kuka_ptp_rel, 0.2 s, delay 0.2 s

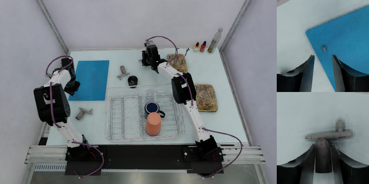R joints 24 155 129 -5 1 12, 633 -15 22, 79 34 -51, 29 -94 -17, 28. L joints 13 104 73 -43 -23 -52, 353 424 63, 16 43 -89, 93 -37 -1, 33. Camera -177 1 952, 51 3 -86, 1 -100 -3

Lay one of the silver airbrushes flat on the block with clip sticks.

R: PTP_REL {A1 -0.06, A2 -0.62, A3 0.91, A4 -1.42, A5 -0.06, A6 -0.04}
R: GRIP(13.5)
L: GRIP(34.2)
